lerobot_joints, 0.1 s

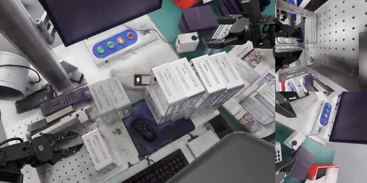R joints 13 -39 -31 -119 -20 56 43, 477 -436 175, 74 30 -60, 39 -92 2, 108. L joints -18 67 -36 -113 -156 -16 58, 354 179 90, -1 -71 -71, 100 0 -1, 34. Camera 157 50 811, 33 -19 -93, -49 -87 0
{"right_j1.pos": 12.5, "right_j2.pos": -39.1, "right_j3.pos": -31.1, "right_j4.pos": -119.3, "right_j5.pos": -20.4, "right_j6.pos": 55.5, "right_j7.pos": 42.6, "right_grip.pos": 100, "left_j1.pos": -18.1, "left_j2.pos": 66.8, "left_j3.pos": -35.7, "left_j4.pos": -112.8, "left_j5.pos": -156.0, "left_j6.pos": -15.9, "left_j7.pos": 58.5, "left_grip.pos": 31}

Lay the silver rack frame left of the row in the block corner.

{"right_j1.pos": 12.5, "right_j2.pos": -39.1, "right_j3.pos": -31.1, "right_j4.pos": -119.3, "right_j5.pos": -20.4, "right_j6.pos": 55.5, "right_j7.pos": 42.6, "right_grip.pos": 100, "left_j1.pos": -20.8, "left_j2.pos": 63.7, "left_j3.pos": -34.7, "left_j4.pos": -106.5, "left_j5.pos": -155.4, "left_j6.pos": -13.7, "left_j7.pos": 60.9, "left_grip.pos": 32}
